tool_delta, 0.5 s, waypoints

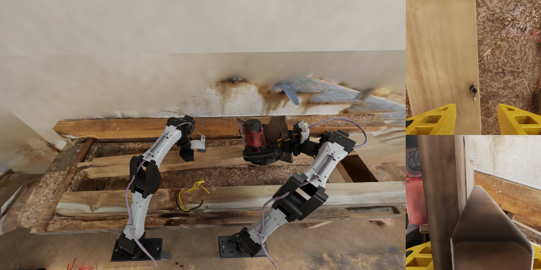R 353 570 437, -59 39 71, 79 9 61, 32. L -65 743 455, 23 97 -7, 7 -9 -99, 36. Camera 871, 0 78 63, 100 0 0

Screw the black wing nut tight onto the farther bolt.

R504494509503500502468 L494501503502495509499
